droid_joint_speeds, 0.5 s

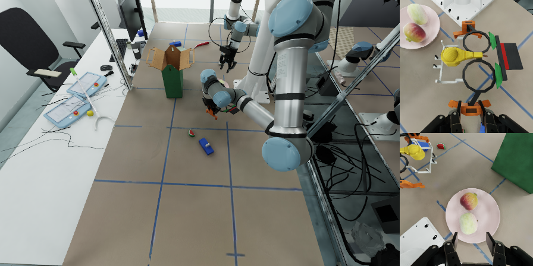R joints 4 -64 126 -92 79 41, 224 -47 165, 25 24 -94, 70 -71 0, 62. L joints -42 -88 -124 -100 -129 75, 322 372 161, -14 -15 -98, -70 71 -1, 39. Camera 388 1115 996, 1 -56 -83, -100 -3 1

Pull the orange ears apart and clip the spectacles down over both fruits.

[-0.04, -0.08, 0.08, 0.02, -0.05, 0.02, 0.30, 0.00, 0.00, 0.00, 0.00, 0.00, 0.00, 1.00]
